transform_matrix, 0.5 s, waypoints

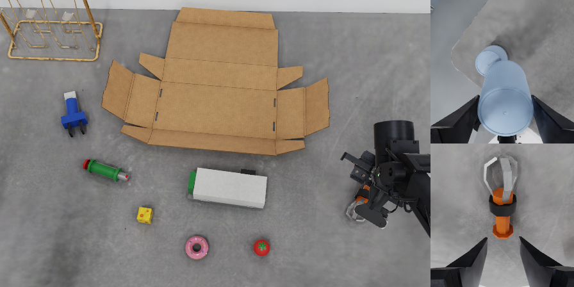R 321 -346 74, 32 -22 -92, 56 83 0, 39. L 194 483 227, 10 12 -99, 65 -76 -2, 63. Camera 1 -3 853, 45 -1 -89, 1 -100 1
right matrix: -0.764 0.561 0.317 0.321 0.517 0.828 -0.220 -0.346 -0.386 -0.004 -0.923 0.074; gripper: 0.039
left matrix: 0.754 0.649 0.103 0.194 0.639 -0.760 0.115 0.483 0.153 -0.021 -0.988 0.227; gripper: 0.063

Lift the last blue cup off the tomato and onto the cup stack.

right matrix: -0.765 0.560 0.318 0.321 0.515 0.829 -0.218 -0.346 -0.386 -0.003 -0.923 0.074
left matrix: 0.650 0.754 0.098 0.196 0.742 -0.657 0.133 0.529 0.164 -0.014 -0.986 0.201; gripper: 0.052
